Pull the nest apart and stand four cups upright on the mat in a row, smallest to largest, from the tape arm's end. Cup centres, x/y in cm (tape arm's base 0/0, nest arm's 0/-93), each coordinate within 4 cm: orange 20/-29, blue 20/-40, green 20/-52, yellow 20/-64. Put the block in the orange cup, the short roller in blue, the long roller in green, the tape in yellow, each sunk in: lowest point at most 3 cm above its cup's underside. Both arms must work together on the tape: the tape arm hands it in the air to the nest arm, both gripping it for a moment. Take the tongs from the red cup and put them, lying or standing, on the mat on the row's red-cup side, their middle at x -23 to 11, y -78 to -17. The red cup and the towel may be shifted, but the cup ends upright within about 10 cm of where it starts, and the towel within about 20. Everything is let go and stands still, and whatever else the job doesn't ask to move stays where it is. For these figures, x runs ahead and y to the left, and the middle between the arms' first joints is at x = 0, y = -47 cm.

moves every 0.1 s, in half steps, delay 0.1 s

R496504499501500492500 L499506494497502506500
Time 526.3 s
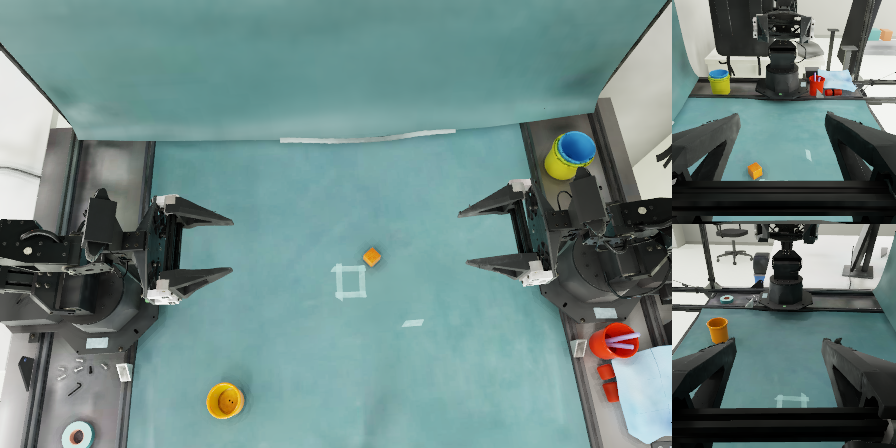C569 R546672311401507493493498600067 L461667308600501505505497400066

R492510501500500484500 L496512487494504513500
R482514501500500472500 L493524475488508525495
R474516500501500462500 L491526462485512532495
R469522502501502448500 L489530450480516544493
R465524501502502442500 L486536443479516551495
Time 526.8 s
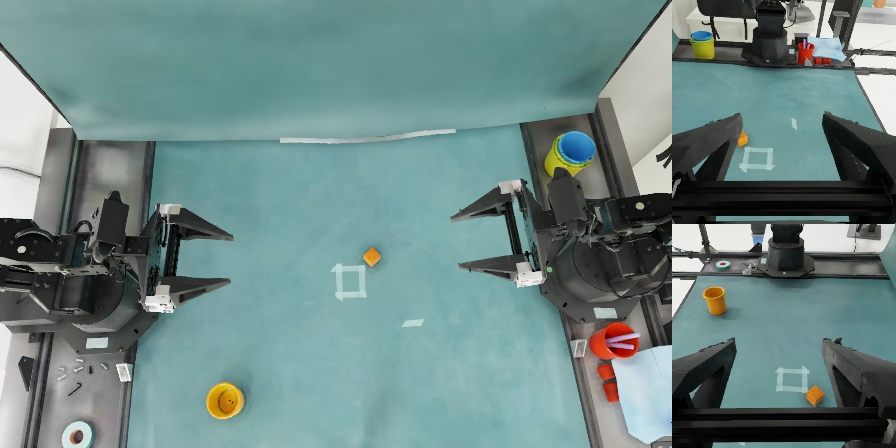C569 R543677311404528494493499600067 L460674303598520499501490401061

R468526497503500438500 L484542439482516556492
R473526494503500436500 L482546439486514559494
R484526486503496436494 L482546439489512561492
R493524477505494438494 L482546439493512562495
R514518460506486446494 L482546439497510562492
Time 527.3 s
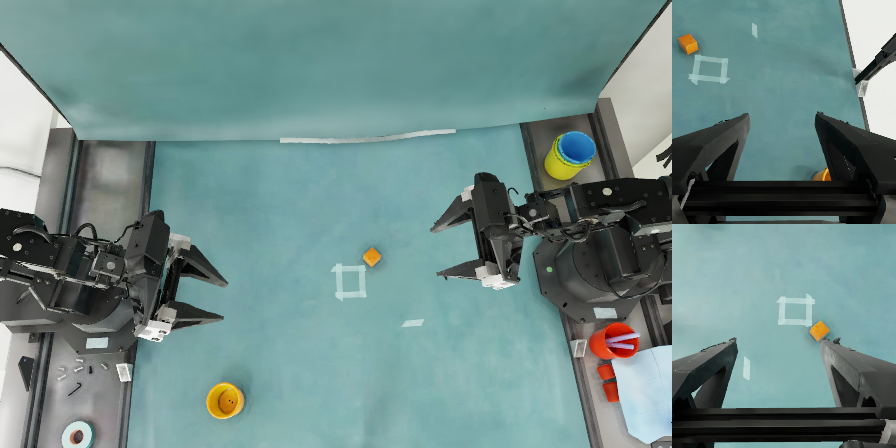C569 R538687310430571494492500600064 L455686290578560484500475403049

R532514446505482452500 L482548439499508563494
R559510424506470458494 L483548437505506563491
R582506407507462463495 L481548437507504562494
R601508399509454465493 L481546437514502561492
R613508401511452465495 L480548439518500559494
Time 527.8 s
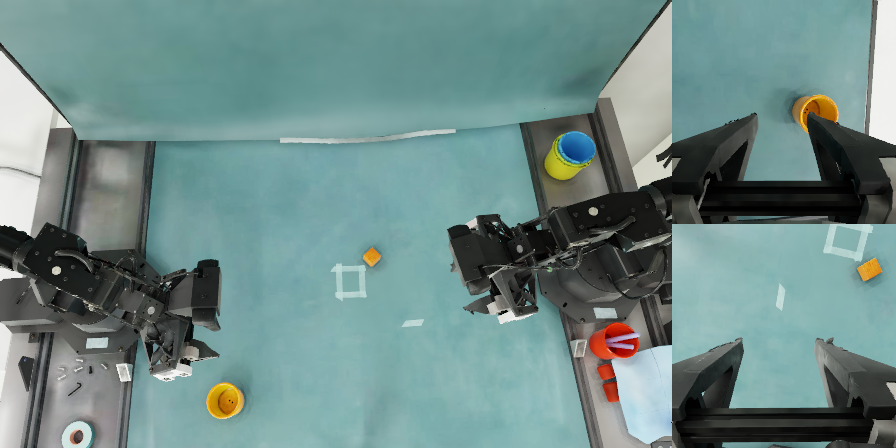C569 R552693293466593488468501595054 L450700276534593484510480403035

R623508417512452469493 L482554441521500553492
R630508428514452472495 L484560445523500548495
R639512447515452478493 L490562460518500533500
R648520465515450480495 L494564473513502520500
R651520487514448486493 L500552488507500509500
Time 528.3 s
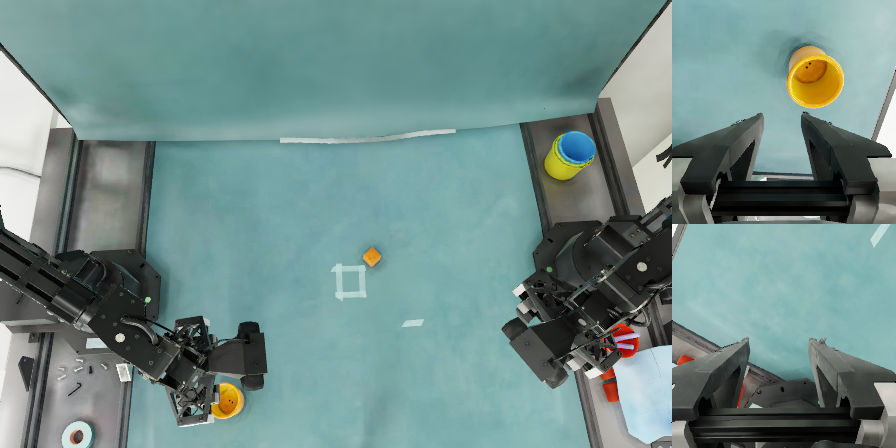C569 R581697277491599491436501576043 L446715266500600499514499401028

R651520501514446490495 L501540492
R647520517509442493493 L500520498
R641520528509438495495 L498508500
R627520532507436497495
R613518532506434499500 L496496501
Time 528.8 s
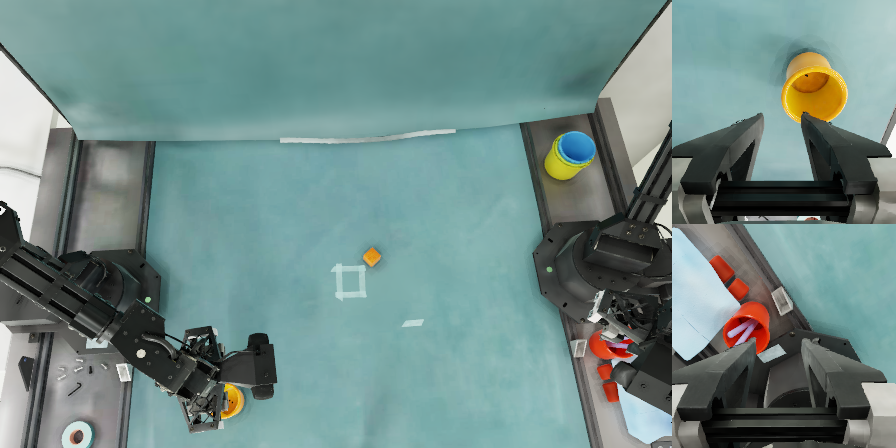C569 R611701279499600496411501545034 L447720265499600500515500401028

R591522529504442501500 L495496503
R575528525504448501500 L498496502
R554546518504462501500 L496498501
R536562513502474500500 L496496501
R519558507502486500500 L496496501
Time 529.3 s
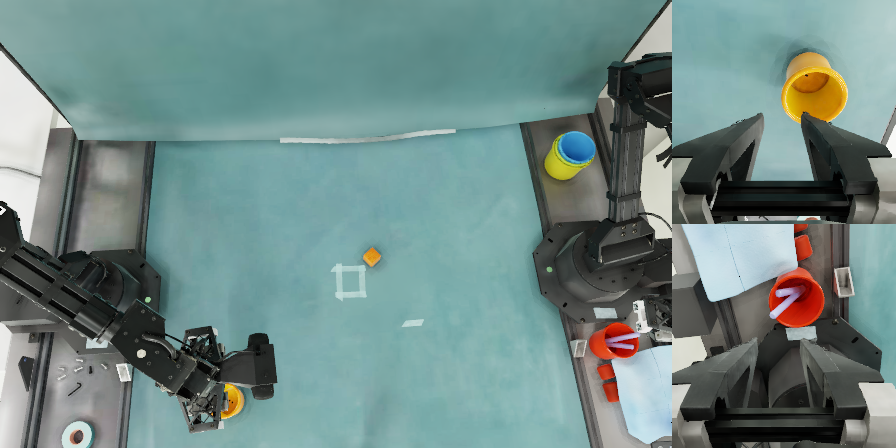C569 R629708283501600498400501506033 L447721265499600500515500401028

R507548505502494502500 L498496502
R501530504 L496496501
R499514504 L496496501
R498506502 L498496502
R498504502 L496498501
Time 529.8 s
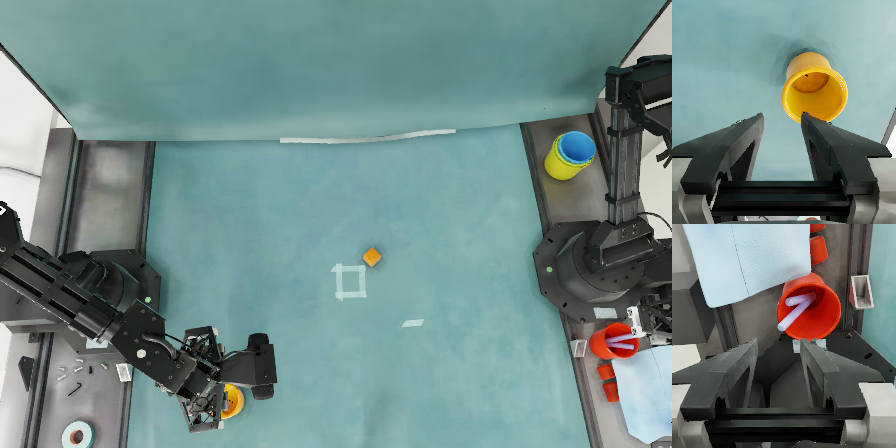C569 R631715284501600498400501503033 L447721265499600500515500401028

L496496501
R497502504 L496496501
R497502504 L496496501
R497502504 L496498501
R497502504 L498496500
R497502504 L496498501
R497502504 L498496502
R497502504 L498496500
R497502504 L496496501
R497504504 L496496501
R497502504 L498496500
R497502504 L496496501
L498496502
R497502504 L498496500
R497502504 L496496501
R497502504 L498496502
R498502502 L498496502
R497502504 L498496502
R497502504 L498496502
L498496502
L498496500
L498496500
R497502504 L498494500
L498496500
L500494500
L500496500
R498516502 L502508498
R497532508 L504520499
R495548505 L504540499
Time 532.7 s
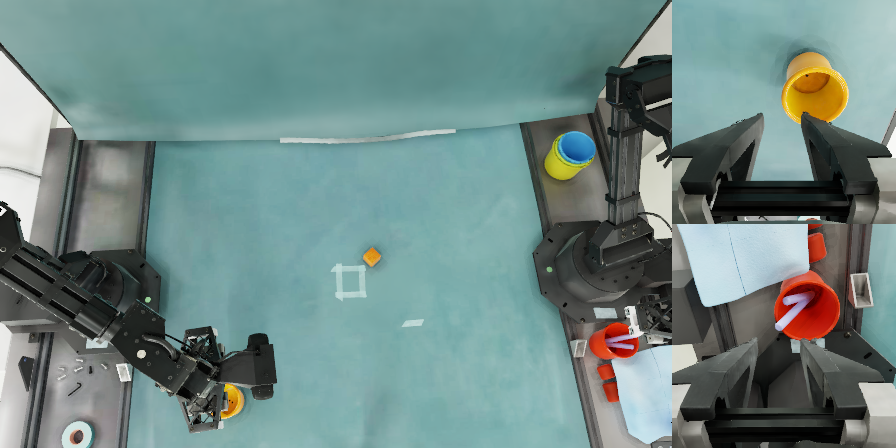C569 R630717285501600499400501503033 L447722265499600500515500401028

R495558503500502498500 L506552499
R498554502 L504548501
R498544500 L502538500
R500524498 L500522502
R500510498 L499508504
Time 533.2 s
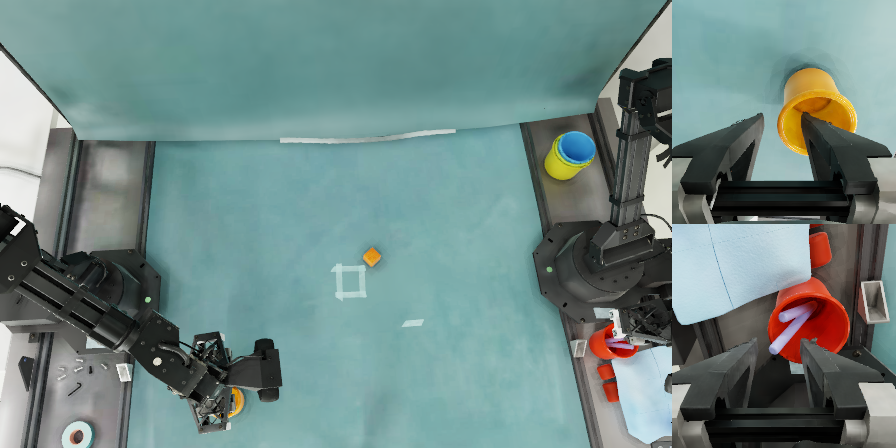C569 R630727285501600499400501503033 L447731264499600500515500401028

L497502504
hold
R500500500498500500468 L500500502500500500472
R500500498498500500468 L500500502500500500472
R498500498500500500482 L500498502500500500485
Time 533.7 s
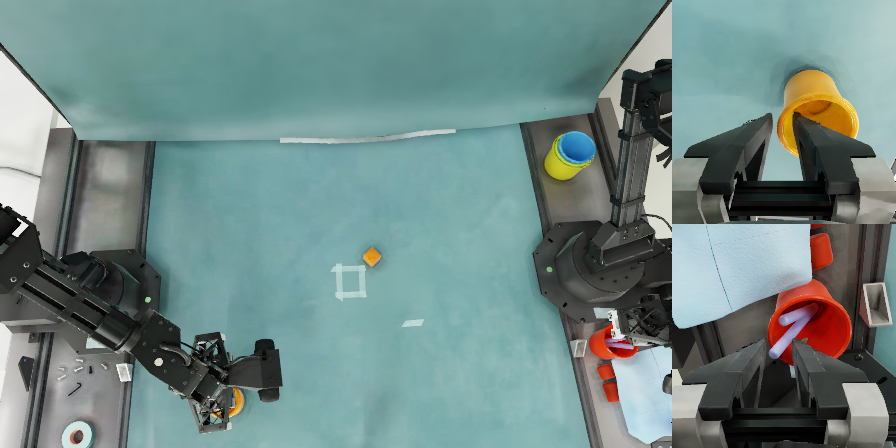C569 R630728285501600499400501503011 L447732264499600500515500401005

R500500498500500500490 L500500502500500500495
R500500498498500500490 L500500502500500500495
R500500498498502500490 L498500502500500500495
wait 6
R500484498 L498484502
R500468498 L500466502
R501434496 L499438504
R503408494498500500494 L505414505
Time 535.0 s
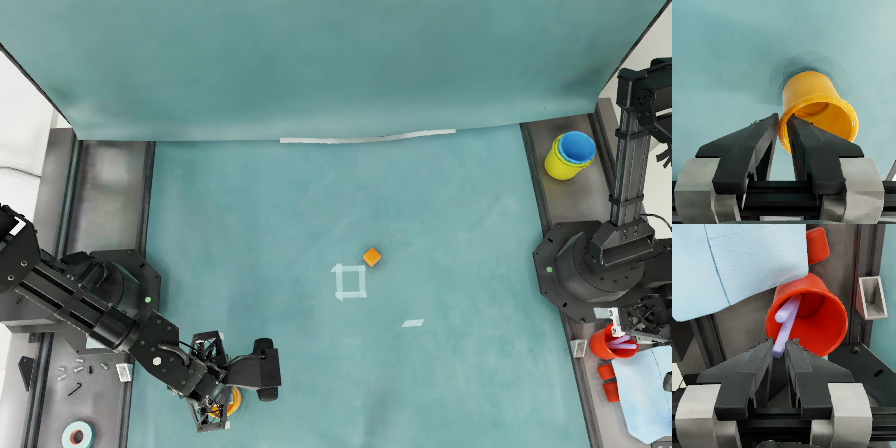C569 R629725286500600500400500503007 L446729265498600501515501401005

R501394492498500498495 L510422530497498495496
R500500500500500500495 L500500500500500500496
R500500500 L500500500500500500496
L495498495
R500486500 L498488502
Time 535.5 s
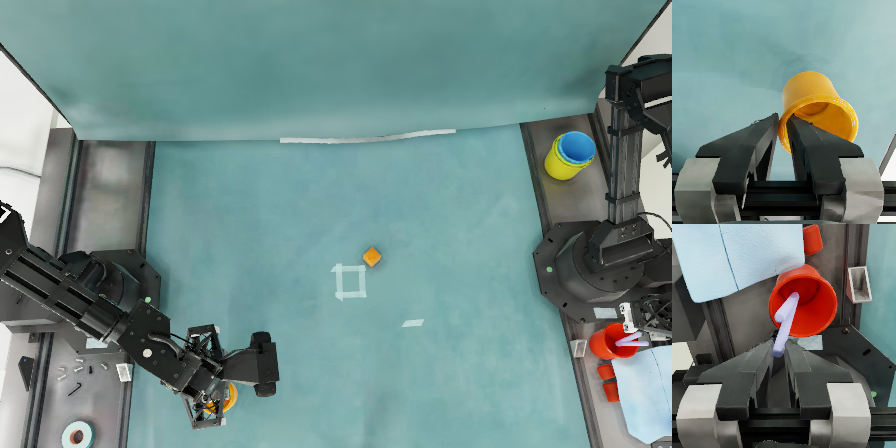C569 R629717287500600501400500503006 L446723266497600501515502401005

R503488494 L502490500
R503490492 L502488498
R503490490 L502490498
R503490492 L504490499
R503490492 L504490501
R504476488 L508476511497500495496
R504460484494502497495 L513466524495498493496
R499438480492504497495 L518458557495494491496
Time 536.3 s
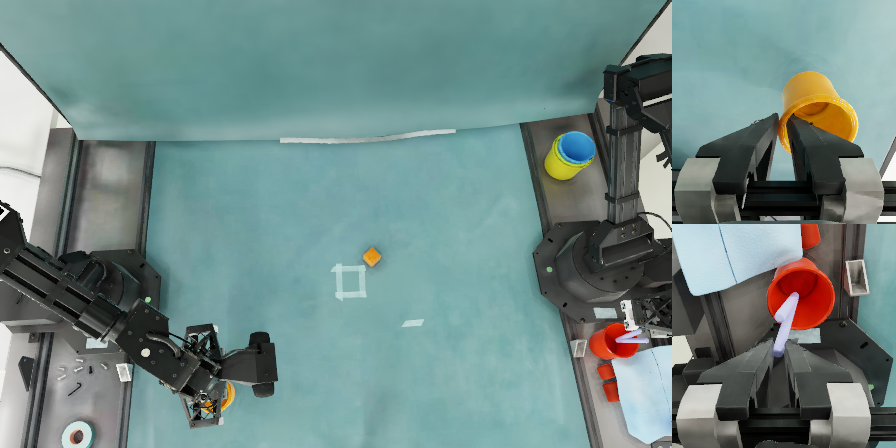C569 R629715287500600501400500503006 L446722267497600501514502401005

R493426477490508497495 L520456584495490491496
R475434474488516496495 L515470619497486493496
R463450475488522498495 L512484641499482496496
R436470469486534500495 L508492655498476498496
R415480462482542501495 L508492657498474498496
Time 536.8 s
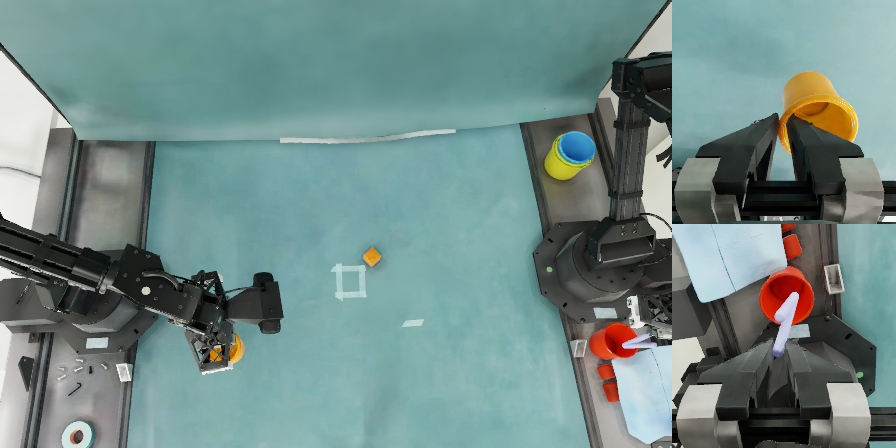C569 R624705283501600496401502514006 L449717289501600499521499402005

R385488453477544505495 L504494656498474498496
R368492449474542510495 L506494654500476498496
R357500453475534517495 L508494655500480498496
R354504461477524521495 L512494655500482498496
R353510471480514525496 L514492658500486498496
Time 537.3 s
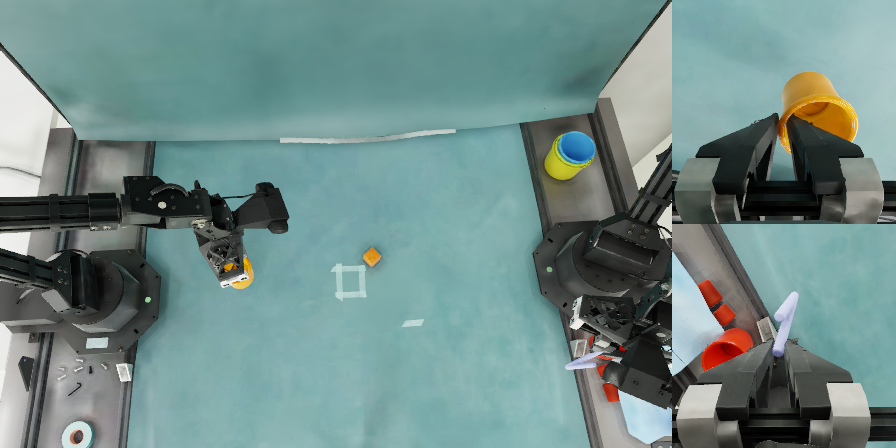C569 R595706274489598481410499543006 L451717326501600499537499407005

R349516483484510528496 L512494659500490498496
R350522493488506531496 L513496649
R350526503489504533496 L513498637501498496496
R353530509495498534496 L509516604
R355532514497496534496 L507532580501502496496
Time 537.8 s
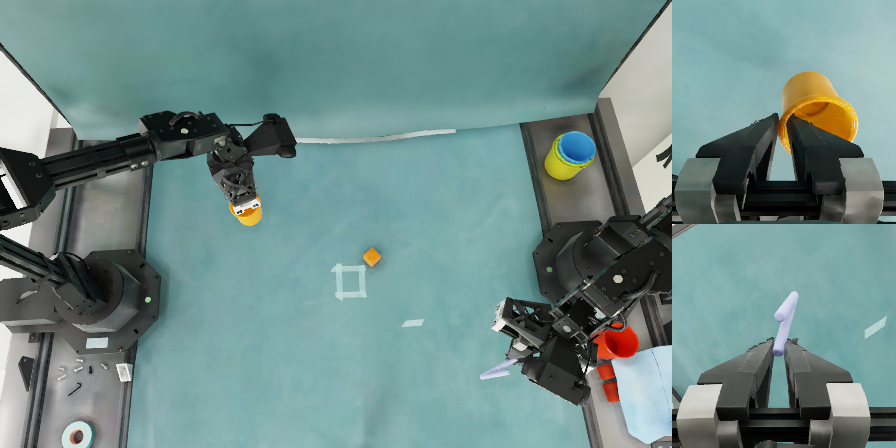C569 R566712274470592476413484546006 L452718354500600498540498408005

R367536515501494533496 L507536548
R373532512501494533496 L508532529
R402536506500494526496 L508514515
R427540504501496520496 L505502511
R454536499498498512496 L501496508
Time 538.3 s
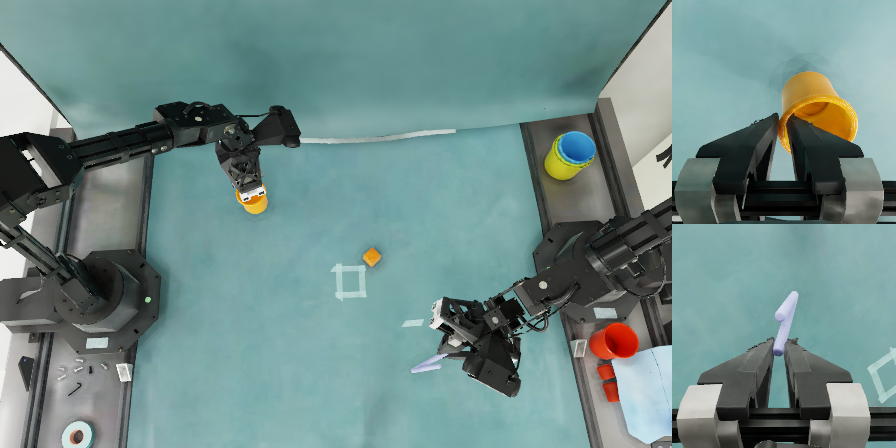C569 R542724277454586476415465540006 L453726361501600498539498408005

R472528498499498508496 L501494506
R484512500497502506496 L501492506
R490498501497502506496 L499492506
R494494501 L501492508
R496492501 L501492506
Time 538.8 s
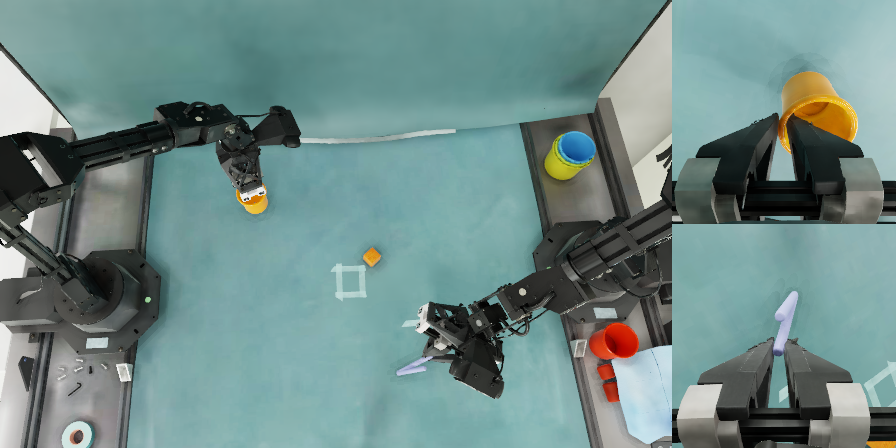C569 R538729277451584476416462538006 L453726361501600498539498408005

R496492501 L499494504
R496492501 L501492504
R496492501 L501492504
R496492501 L501492506
R496492501 L499492504
R496492501 L499494504
R496492501 L501492506
R496492501 L501492504
R496490501 L502494502
R496490501 L499494504
R496492501 L499492504
R496490501 L501492504
R496492501 L499492504
R496492501 L501492504
R496492501 L501492504
R496492501 L499494504
R496492501 L501492504
R498492502 L499494504
R496492501 L499494504
R496492501 L501494504
R496492501 L499494504
R505498507 L499502504
R512502512 L499512508
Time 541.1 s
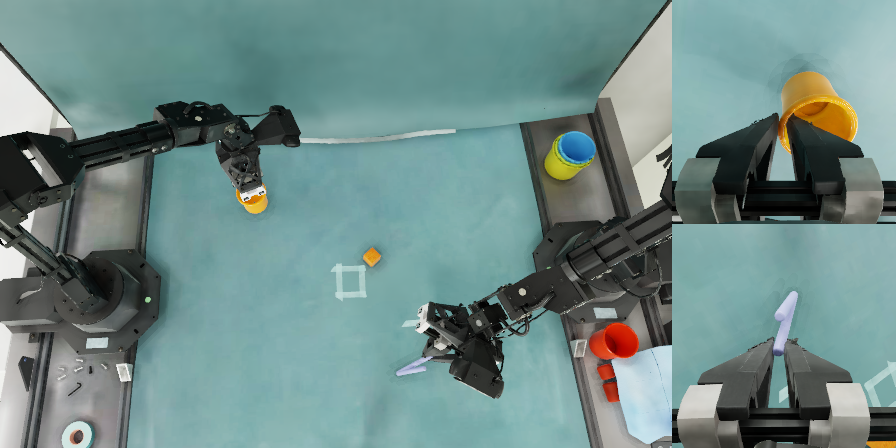C569 R538730277451584476416462539006 L453726362502600499539498408005

R520506519 L497522508
R523508521 L495526505
R519504521497504504496 L495516503
R514500516495504503496 L496506501
R508496511497502504521 L498498502500498500523
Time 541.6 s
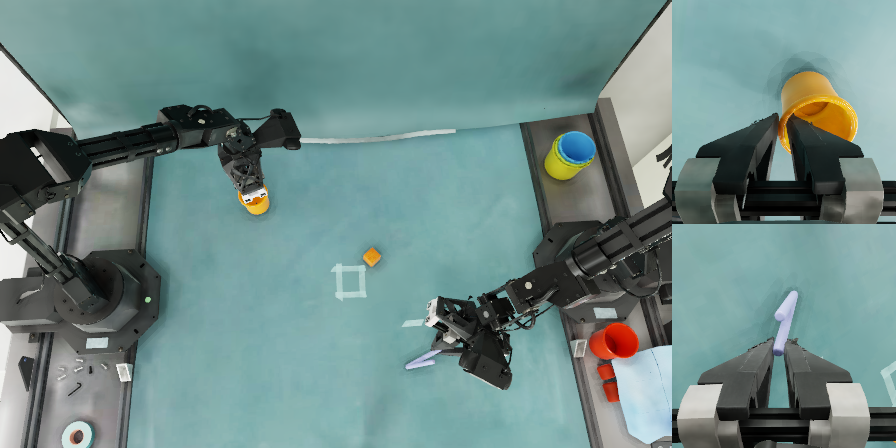C569 R543733280451584476416462538006 L453730363502600499539498408005

R503494507497504504521 L496498501500498500523
R499492504498502502515 L496498501500500500516
R496488501 L496498501
R496488501 L496498501
R494488501497502504500 L496498501
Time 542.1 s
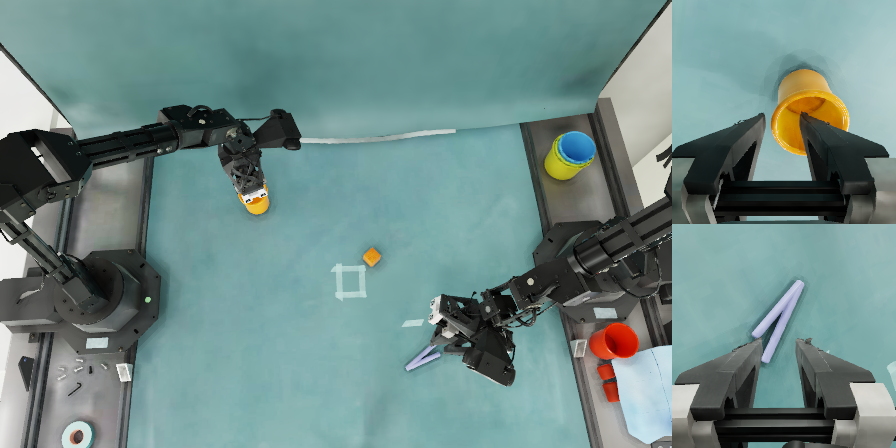C569 R544734281452584476415463538025 L453730362502600499539498408026

R496488501497504504500
R500472500498502502500 L496482499
R502454500500498502500 L498466500
R508424503504494501500 L502432500
R507398507506494499500 L508402501
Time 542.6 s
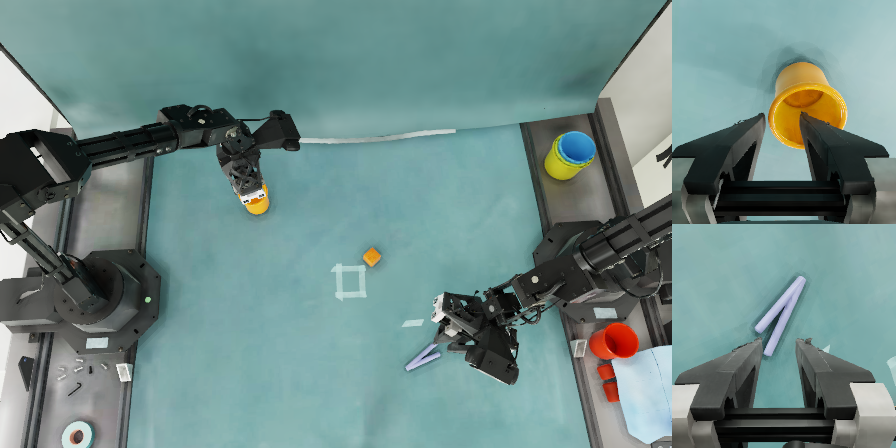C569 R546731282454586477414464537025 L452729361500600497539497408026

R511396536508502497500 L519400482505500495500
R517404565509510495500 L530412462505500497500
R522426604507526493500 L549436424505506497500
R524442629507536493500 L561452396503510494500
R527450639507544491500 L575464381503510494507
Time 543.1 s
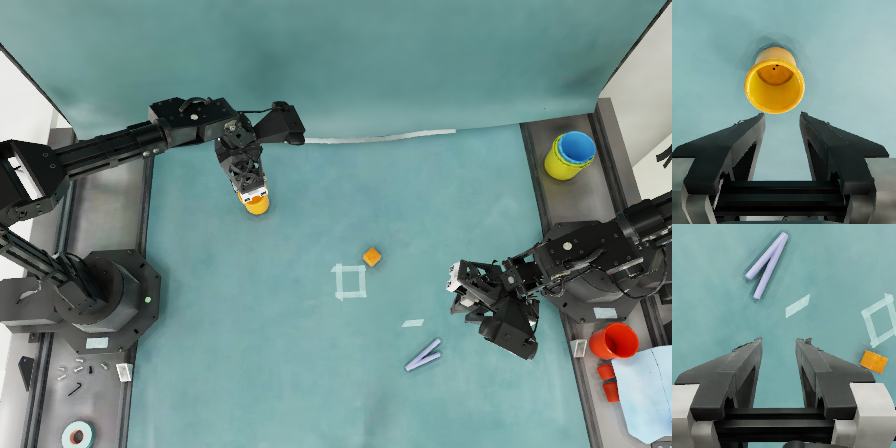C569 R552715296459590486414467540025 L457714353500600497539498408026

R532454642506548489500 L580470376503508496507
R537454641504550488500 L597478387503502496507
R539454639504554488500 L610486396503496496500
R550456634502556488500 L624500423500486498506
R558458631500556486500 L635506445500478498500
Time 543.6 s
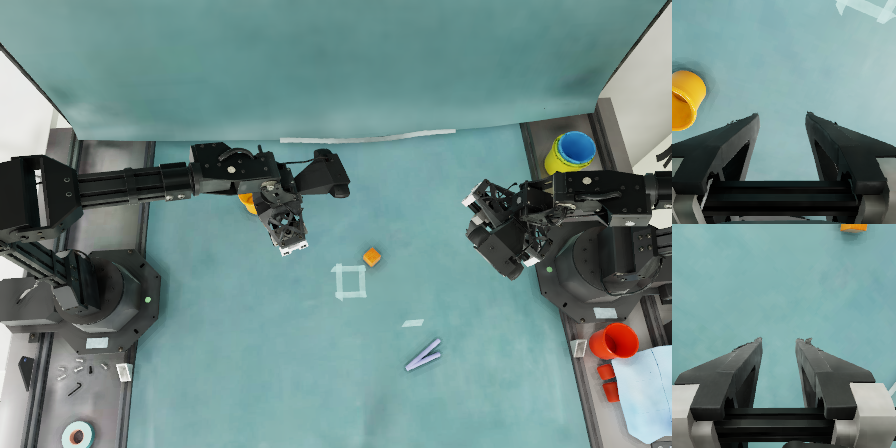C569 R562708330470595506435475572025 L480712327500600498540498409037

R573462626498556486500 L641514474501470496505
R584466619496558485500 L645518492503466496500
R598472607494560487500 L631526504503468496500
R609476598492560489500 L615530512503472496500
R619480584489562490500 L579538509501482496500
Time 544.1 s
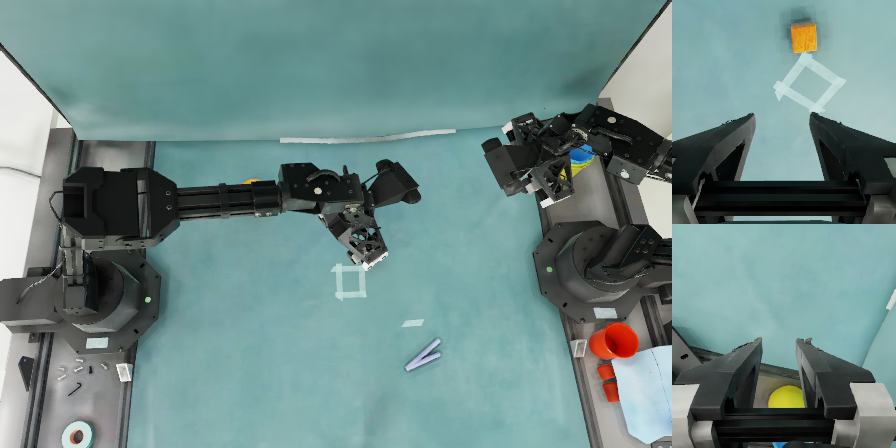C569 R583703356488599512470485594025 L508720326500600499562499422042

R623484572487564490500 L552546505501490496500
R627490557487562494500 L528536500501496494500
R626492548488560496500 L518526501
R618502539490556497500 L512506500
R603508529490550499500 L504496499
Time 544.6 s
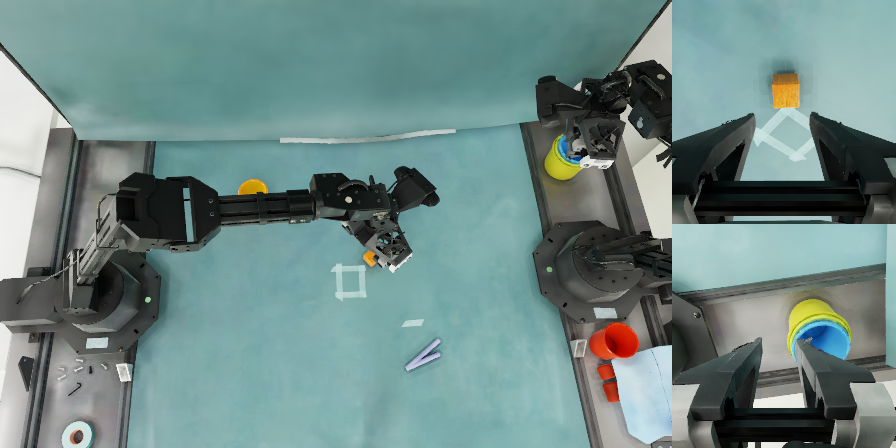C569 R609704367498600505513496599025 L514730327501600499566499425042

R572530520494532501500 L501488496
R546546517498520502500 L503486496
R521548509500508500500 L503486496
R506542503 L502486498
R500524500 L503484496
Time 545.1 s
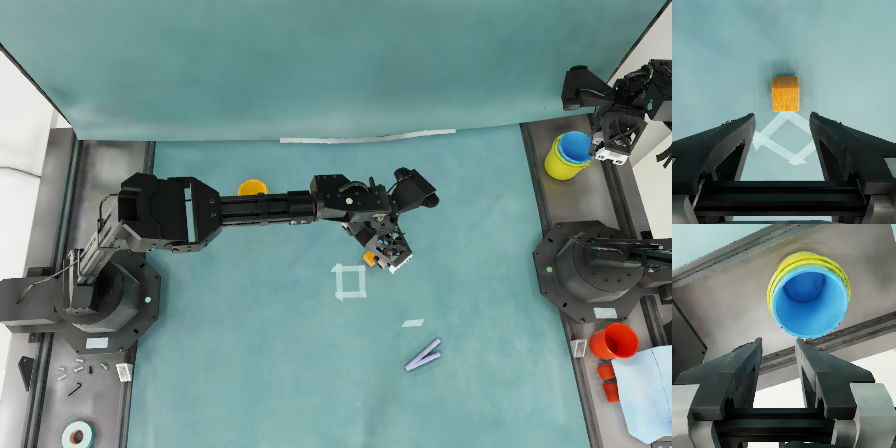C569 R622712371499600500532500595025 L514731327501600499566499425042

R500508500 L503486496
L503486496
L502486498
L502484498
L502484498
L503486496
L503486496
L502486498
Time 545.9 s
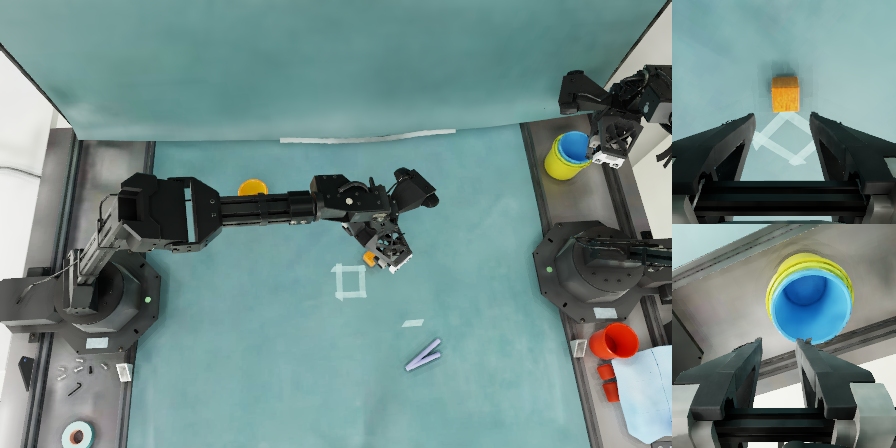C569 R622714371499600500532500595025 L514731327501600499566499425042

L502484498
L504482499
L502486498
L502486498
L502484498
L502486498
L502486498
L502486498
L503486496
L502484498
L502486498
L502486498
L502486498
L503484496
L502484498
L502486498
R494514499 L505498495
R488526498 L508512497500496498500
R480546495 L509536493
R475560494 L507554495500496500500
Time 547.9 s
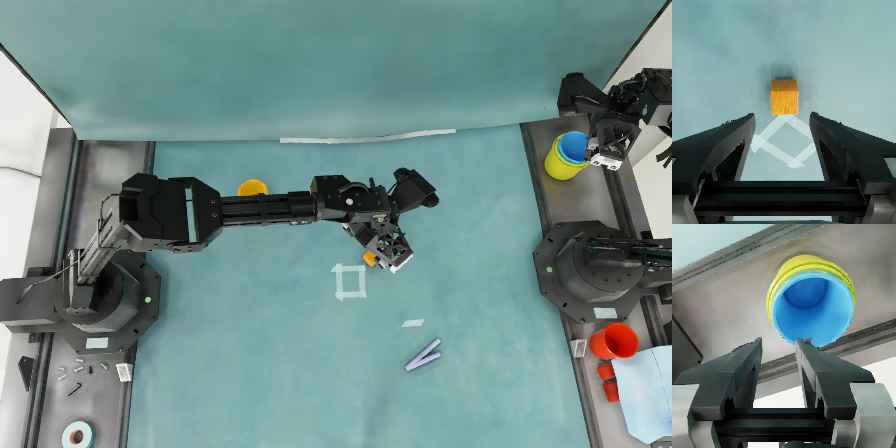C569 R621716371499600501533499594025 L515733327501600499567498426042

R480564497 L505550495
R488564498 L501540494
R492554497 L501522494
R494542497 L501510496
R494526497 L503500494
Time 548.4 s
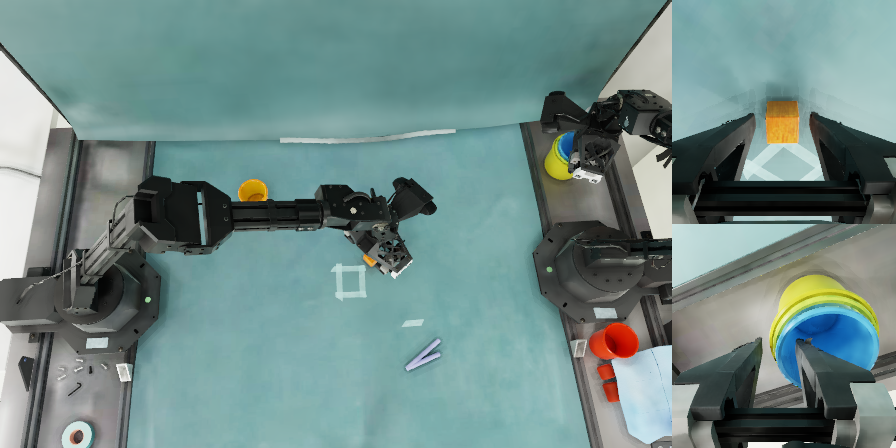C569 R619728370499600501532499595025 L516741327501600499568498427042

R494514499 L501498494
R494508497 L503496496
R494506497 L501498494
R494504497500500502476 L501496494
R494504497500500502476 L501498496
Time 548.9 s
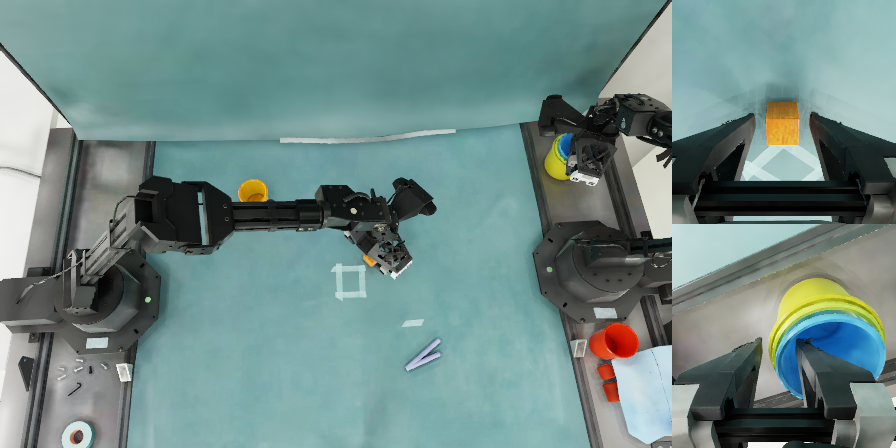C569 R619730370499600501533499595014 L516742327501600499568499427042

R496504499500500500488 L503496496
R498504498498500500490 L501496496
R498502498498500500490 L501496494
R497504495498500500490 L501496496
R496504497 L501498496
R498504498 L503496496
R496502497 L503496496
R497504495 L501498496
R498504498 L501496496
R498504498
R496504497
R499504496 L501496496
R498504498 L500496498
R498504498 L502496498
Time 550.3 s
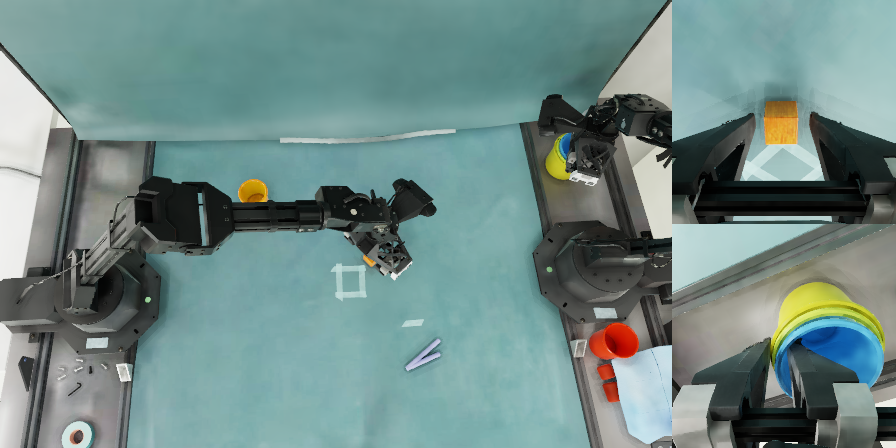C569 R619730371499600502533499594011 L515742326501600499568499427042

R498504498 L502496498
R496504497 L502494500
R498504498 L502496500
R498504498 L502496500
R498502498 L502496500
R498502498 L502496500
R499504496 L502496498
R498504498 L502496500
R498504498 L502496500
R496504497 L502496500
R498504498 L502496500
R498504498 L502496500
R498504498 L502496498
R498504498 L502496500
R498504498 L502496500
R498486498 L502496500500500498460
R499472496 L502496500500500498460
R498440500 L502496500500500498472
R497416506 L500496500500500500477
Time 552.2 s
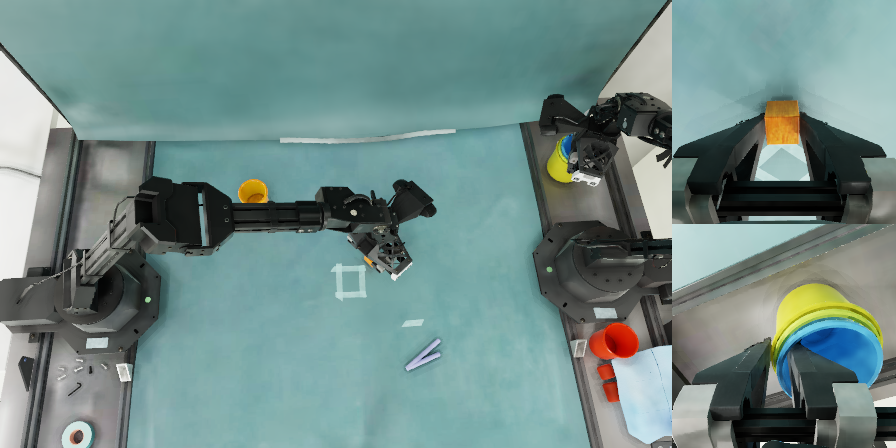C569 R619728369499600500533501595011 L516742326501600499568499427023

R492414513504496501491 L500496500500500500477
R486422516504492501491 L502496500500500498477
R463450521504482501491 L502496500
R446470527504472501491 L502496500
R416486524502456500491 L494480499500504500490
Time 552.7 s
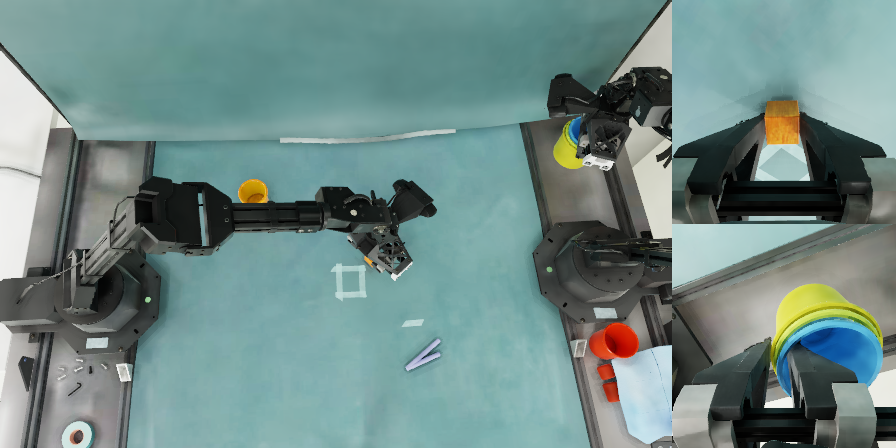C569 R614713371499600500525500597010 L516742326501600499568498427023

R398492522502446500491 L490462499500508500490
R380494507502438500491 L476424499500514498490
R371494496502436500491 L465396505503520496490
R365496483502434500491 L432390523501520496490
R363496472502432502491 L405398545500516498490
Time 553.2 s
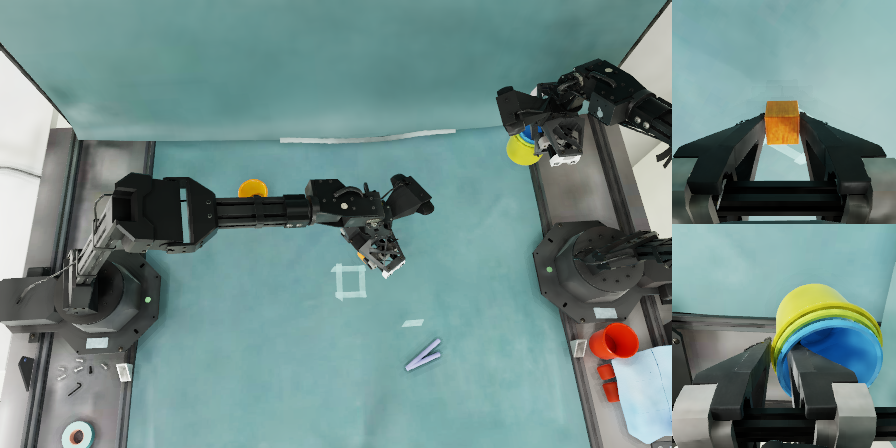C569 R593713371499600499485501599010 L511731325501600499561499421023

R360496460502434502491 L381422572500508498490
R359494454504434503491 L370438587
R366496449502440502491 L364452590
R374494448502444502491 L365454584
R397508455502458502491 L368456578500494500490
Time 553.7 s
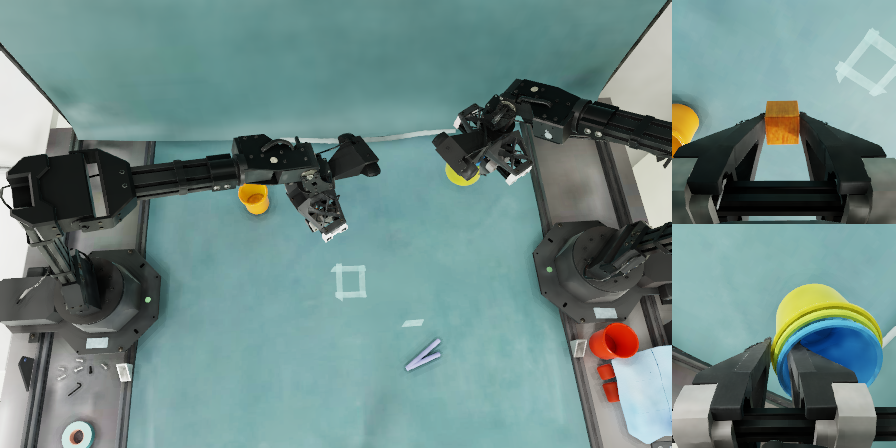C569 R564713361500600498440501580010 L485716339502600499555498417023

R415522462502466502491 L372460575500492500490
R447544478501480504491 L386472565500490500490
R467560491502488502491 L399482556500490500490
R482556495 L428518540498492502490
R493548495 L447546529498494502490
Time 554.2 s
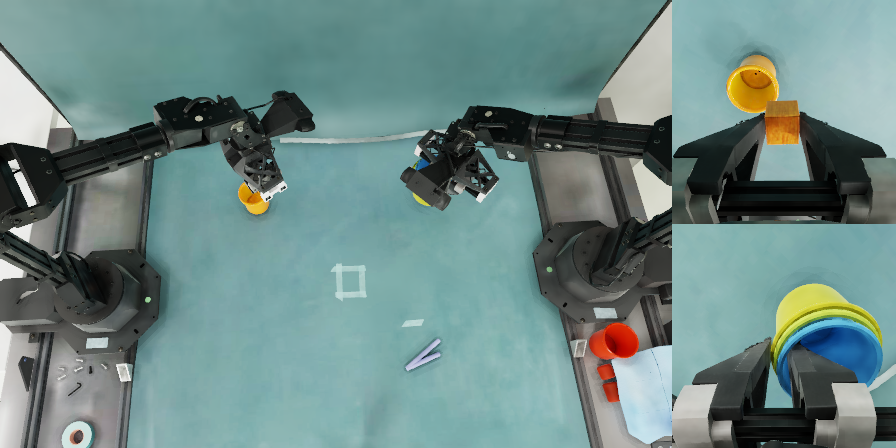C569 R551722355499600499427500568010 L461708353503600500560498420023

R495526493 L472558514
R497512493 L487552508
R499502494 L493538505
R497500495 L491528505
R499500496500498502514 L492518503
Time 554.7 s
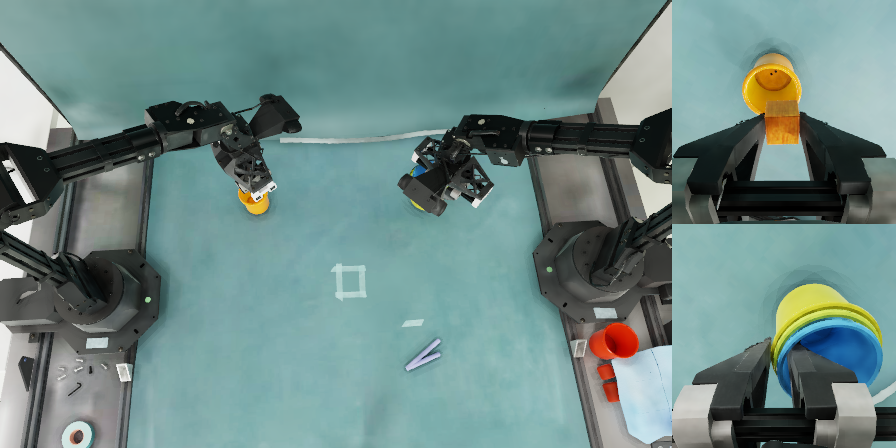C569 R551726355499600499426500568010 L457715356504600501561498421023

R499500496500500502511 L492518503
R499500496502500502508 L493516503
R498498498 L493516505
R496496497 L493516505
R498496498 L493516505
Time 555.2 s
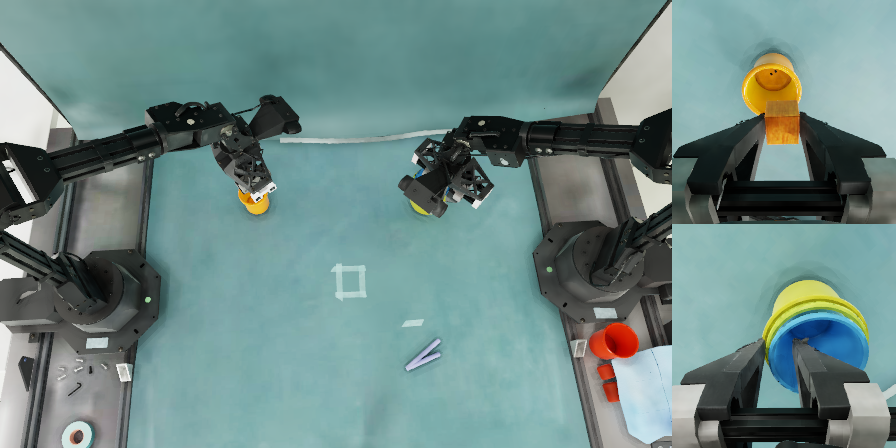C569 R551727355499600499426500567020 L457715355504600501561498420023

R496496497 L493516503
R496496497 L493516503
R498496498 L493516503
R498496498 L493516503
R498496498 L493516505
R498496500 L493516505
R496496499 L493516503
R498496498 L493516505
R498496498 L493516505
R496496497 L493516503
R498496500 L493516503
R498496498 L493516505
R498496498 L493516503
R498496498 L493516505
R498496500 L493516505
R498496500 L493516505
R498496500 L493516505
R498496500 L495516503
R498496498 L495512503
R498496498 L496506501
R498496500 L496506499
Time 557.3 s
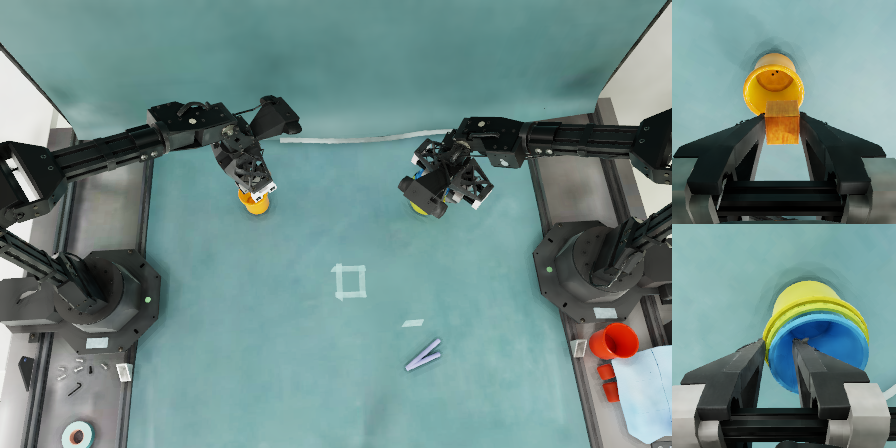C569 R551727354499600499426500567020 L456717356503600500561498421023

R498496500 L496506499
R498496498 L496506501
R496494499 L496504501
R498496500 L496506501
R496498499 L495522505
R498504498 L491540507
L491558509
L489570508
R498498500 L493564505
R498496500 L493554503
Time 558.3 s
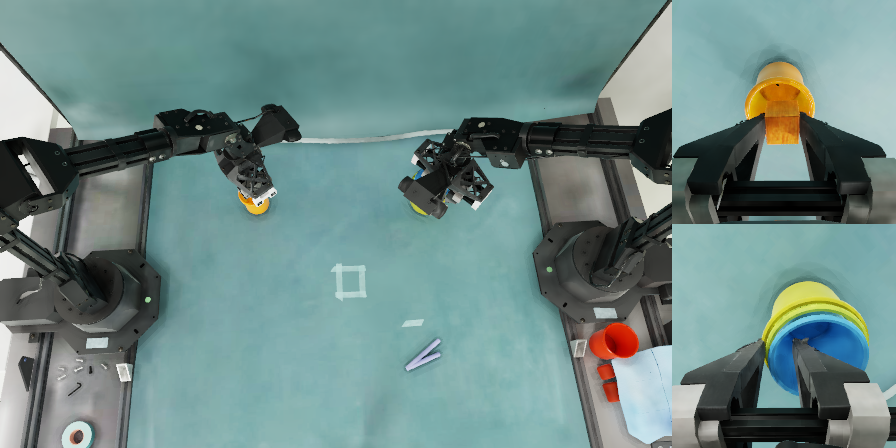C569 R551727355498600499426499567020 L455727357503600500561498421023

L496534501
L496518499
R498498500500500500481 L496508499500500502514
R498498500500500500481 L494508499500500502507
R498498500500500500492 L496504501500500502505
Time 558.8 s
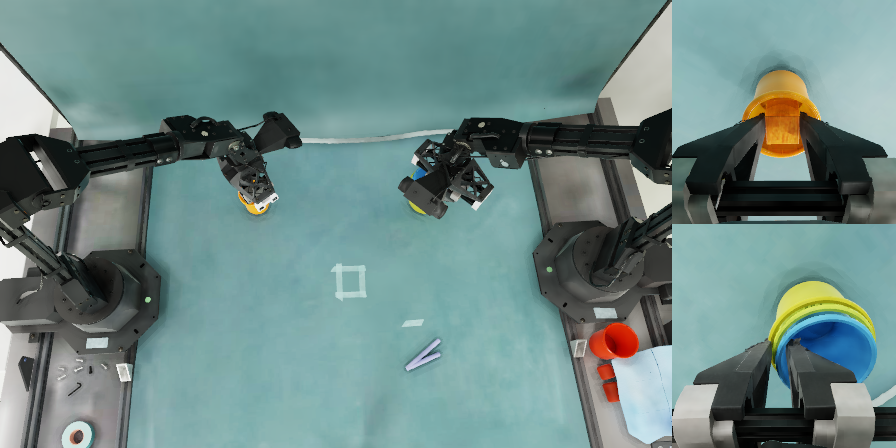C569 R551727354499600499426500567009 L455731357503600500561498421028

R498498500500500500493 L496504499
R496498499500500500493
R496496499500500500493
R496496499
R496498501 L498484500
R496498499 L500464500
R496496501 L504428499
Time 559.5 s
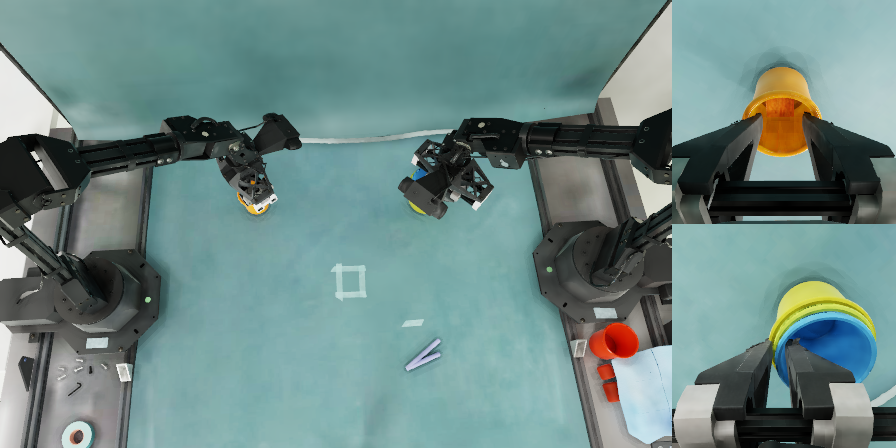C569 R551727354499600499426500567008 L454731357500600498561498421030

R496498501 L510398499
R496498501 L508402473503500494500
R496496501 L504420446
R496496501 L502444399503506494504
R496498501 L493468364502510498500
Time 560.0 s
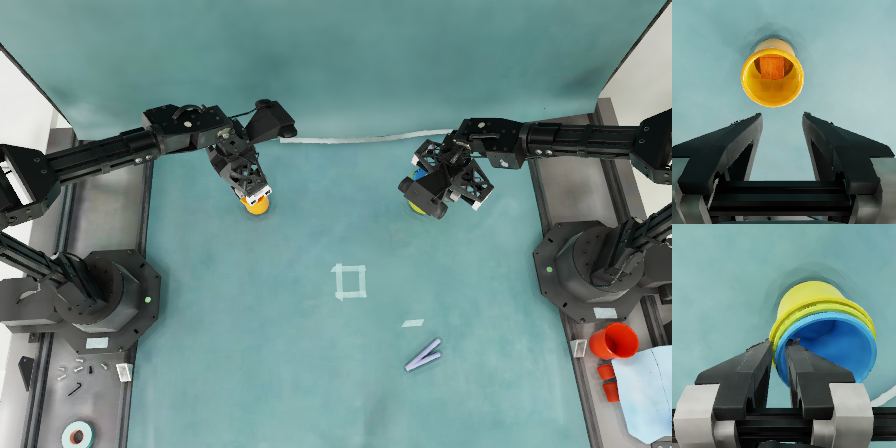C569 R551727354499600499426500567008 L454714349501600499561498421031

L488480343500518498506
R496498501 L482484340500522498500
R496498501 L478488339500526500506
R496496501 L478488339500530500500
R496498501 L470492340500534500506
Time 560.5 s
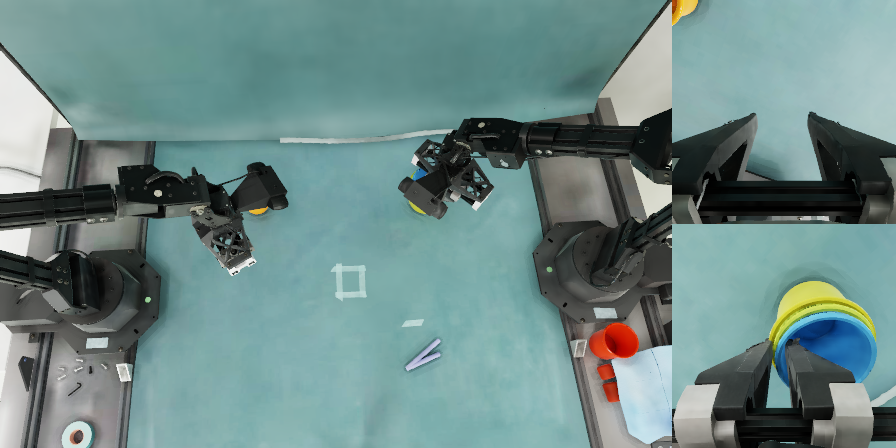C569 R551727354499600499426500567008 L451711315502600499548498412040

R496496501 L464494343500536500500
R496498501 L451498350500538500506
R496498501 L440500352500538500500
R496498501 L425506360502538500506
R496498501 L414510367502540500505
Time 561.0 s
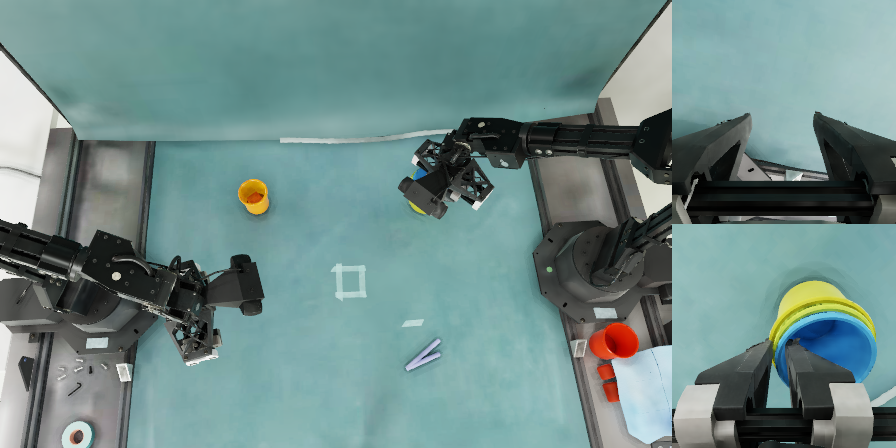C569 R551727354499600499426500567008 L442710285502600498526498403048

R496498501 L398514376502542500517
R496498501 L391518385500542500515
L381524398500544500508
L374526409502546500500
L366530422502546500500
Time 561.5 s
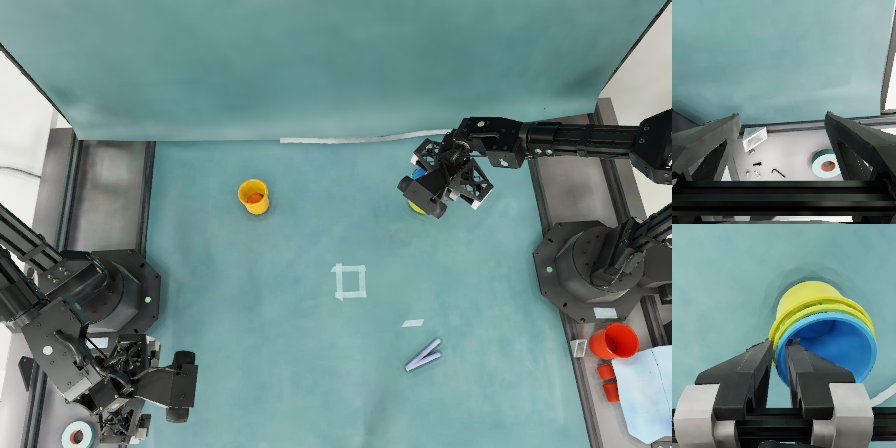C569 R550727354499600499426500567008 L419713259501600498495498400066

L361536430504544501500
L369540439504538501500
L380542447502534500500
L417556462502522500500
L445570474500514500500
